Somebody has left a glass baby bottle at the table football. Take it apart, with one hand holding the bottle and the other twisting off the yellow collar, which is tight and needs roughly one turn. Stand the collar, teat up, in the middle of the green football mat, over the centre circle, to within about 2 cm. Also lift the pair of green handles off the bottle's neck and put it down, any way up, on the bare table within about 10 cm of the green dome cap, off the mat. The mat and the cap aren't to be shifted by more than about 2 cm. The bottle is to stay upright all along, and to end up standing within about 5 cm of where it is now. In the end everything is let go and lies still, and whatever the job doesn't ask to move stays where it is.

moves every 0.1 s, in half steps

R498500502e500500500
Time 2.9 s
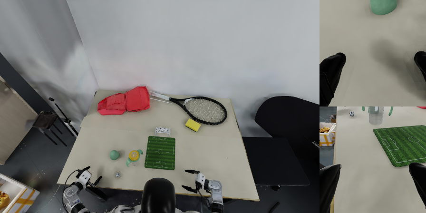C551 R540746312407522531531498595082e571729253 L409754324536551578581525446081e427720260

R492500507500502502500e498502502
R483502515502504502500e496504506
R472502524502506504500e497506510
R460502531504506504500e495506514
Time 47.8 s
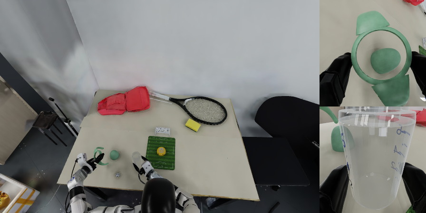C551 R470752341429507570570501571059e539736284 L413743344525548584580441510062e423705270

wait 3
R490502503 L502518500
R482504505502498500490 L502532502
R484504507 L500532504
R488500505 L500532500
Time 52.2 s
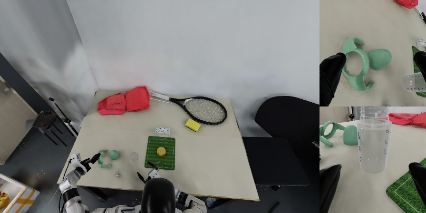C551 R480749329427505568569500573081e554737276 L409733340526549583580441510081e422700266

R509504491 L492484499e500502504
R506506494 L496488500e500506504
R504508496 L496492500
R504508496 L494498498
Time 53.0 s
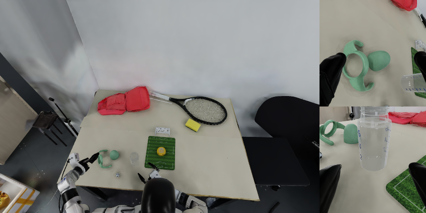C551 R481750328428506569569500573081e555737275 L408731340525548584580441510081e422701267

hold
hold
hold
hold
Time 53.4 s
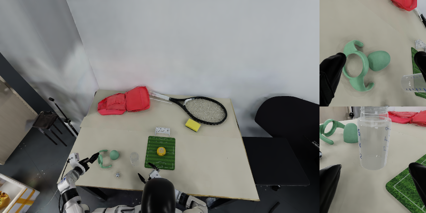C551 R481750328428507569569500573081e555737275 L408731340525548584580441510081e422701267

hold
hold
hold
hold
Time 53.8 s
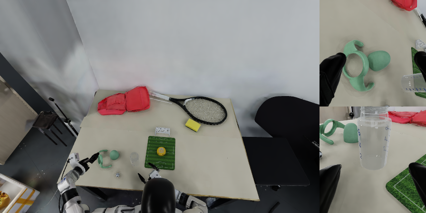C551 R481750328428507569569500573081e555737275 L408731339525548584580441510081e422701267

hold
hold
hold
hold
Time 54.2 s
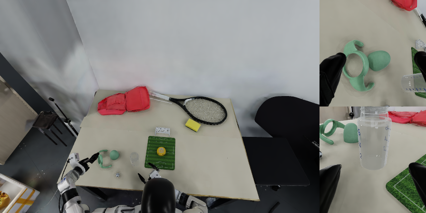C551 R481750328428507569569500573081e555737275 L408731339525548584580441510081e422701267

done
